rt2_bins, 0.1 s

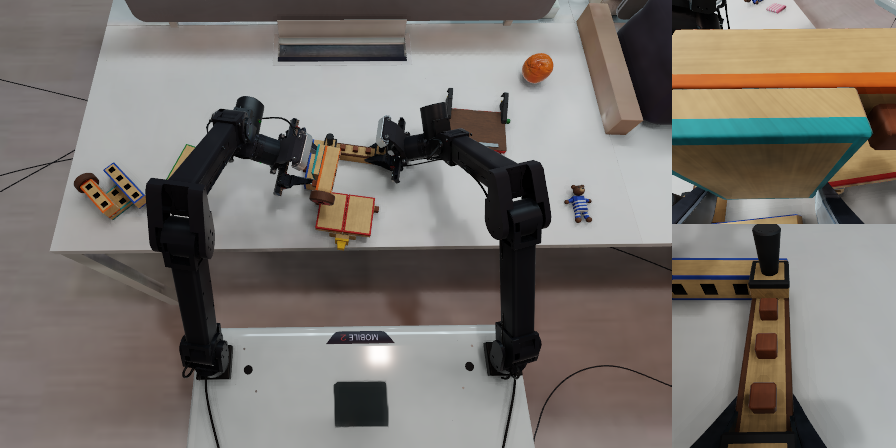R 491 -44 22, 15 85 -51, 99 -17 1, 31. L 402 88 116, -8 -87 -48, -94 23 -25, 63. Camera -42 57 907, 36 -1 -93, -1 -100 1

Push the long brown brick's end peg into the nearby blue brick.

0 128 128 128 128 128 128 255 128 128 128 128 128 128 189
